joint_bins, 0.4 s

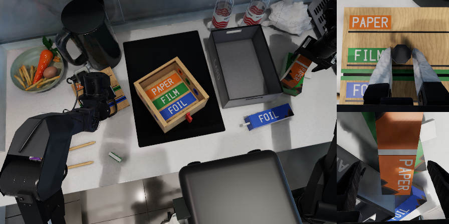R joints -24 126 -124 69 3 30, 405 -490 109, 3 -5 -100, -79 -62 0, 71. L joints -21 123 -73 -17 29 -22, 512 215 49, 68 16 -71, 25 -97 1, 20. Camera 162 40 743, 29 -7 -96, -24 -97 0

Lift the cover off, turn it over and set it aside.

128 128 128 128 128 128 182 128 133 129 123 128 128 0
